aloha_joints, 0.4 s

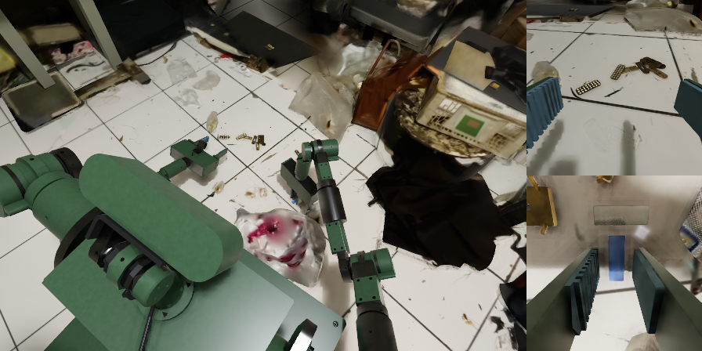R joints 152 -111 -131 -38 27 98 62, 485 43 18, -1 -1 -100, -34 -94 1, 26. L joints -63 -89 102 -128 20 36 -15, 464 395 92, 92 -1 -39, -1 -100 -2, 86. Camera 8 -137 974, 43 30 -85, 57 -82 0
[-1.097, -1.554, 1.777, -2.240, 0.351, 0.621, -0.271, 1.00, 2.646, -1.943, -2.295, -0.658, 0.480, 1.703, 1.079, 0.30]

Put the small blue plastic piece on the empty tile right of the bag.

[-1.097, -1.554, 1.777, -2.240, 0.351, 0.621, -0.271, 1.00, 2.643, -1.946, -2.304, -0.646, 0.474, 1.689, 1.074, 0.30]
